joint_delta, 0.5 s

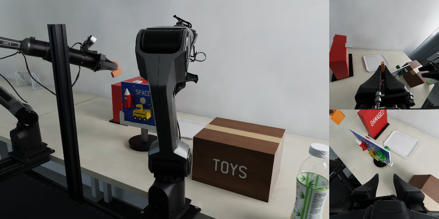R joints 21 72 -60 22 56 -27, 257 -128 259, 35 46 -82, 67 -73 -13, 42. L joints -20 57 -37 -67 11 48, 293 150 311, 82 -48 -31, -37 -86 34, 7. Camera -507 -614 491, 79 52 -31, 55 -84 0

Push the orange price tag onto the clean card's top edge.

R325411603634469301499 L513557412524624561493
